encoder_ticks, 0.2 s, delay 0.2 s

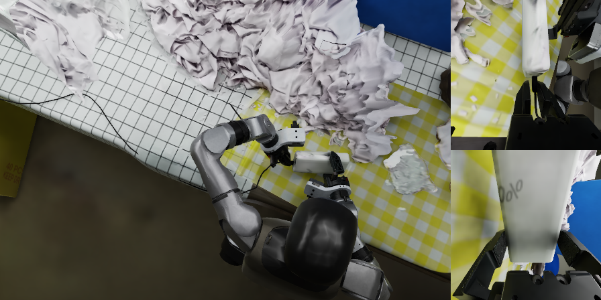R joints -9 -30 43 -31 -68 28 30, 277 -35 66, 80 42 -43, 41 14 90, 72. L joints -91 66 -104 -2 -81 27 -43, 236 71 67, -15 -65 -74, -85 -30 43, 10. Camera -27 161 1154, 20 8 -98, 39 -92 0
1950,1705,2532,1698,1271,2364,2393,72,1011,2804,864,2027,1122,2360,1559,10

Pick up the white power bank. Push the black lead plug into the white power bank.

1957,1712,2529,1696,1264,2363,2399,30,1010,2807,858,2026,1125,2357,1553,52
